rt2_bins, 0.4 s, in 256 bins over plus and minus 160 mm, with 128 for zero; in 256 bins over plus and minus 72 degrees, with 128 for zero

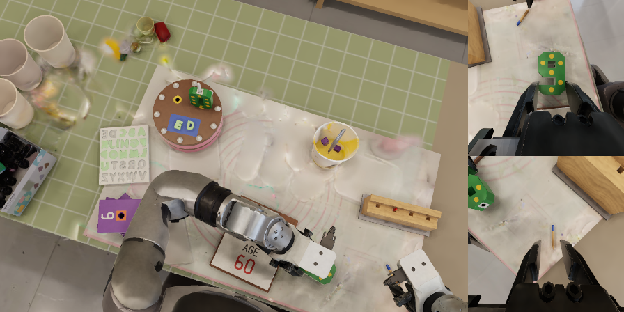R 170 -279 37, 26 30 -92, 71 -70 -3, 30. L 150 -109 38, -13 -56 -82, -97 23 0, 40. Camera 78 9 924, 24 8 -97, 31 -95 0

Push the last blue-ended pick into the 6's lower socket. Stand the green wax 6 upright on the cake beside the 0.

0 123 125 127 134 122 128 158 128 128 128 128 128 128 255
